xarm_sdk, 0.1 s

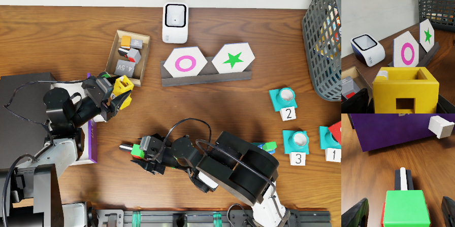R 205 117 33, 25 90 -34, 96 -26 1, 66. L 356 157 173, 65 -74 -17, -76 -65 -6, 51. Camera 26 34 900, 33 -2 -94, 0 -100 2
right.set_servo_cartesian([205.3, 117.1, 33.5, 178.5, -69.8, 76.1])
right.set_gripper_position(570)
left.set_servo_cartesian([356.5, 156.8, 172.6, -159.7, -79.4, -69.4])
left.set_gripper_position(446)

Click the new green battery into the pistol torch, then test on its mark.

right.set_servo_cartesian([206.1, 120.4, 21.5, 180.2, -68.7, 74.1])
right.set_gripper_position(577)
left.set_servo_cartesian([356.5, 156.8, 172.6, -160.0, -79.4, -69.1])
left.set_gripper_position(99)
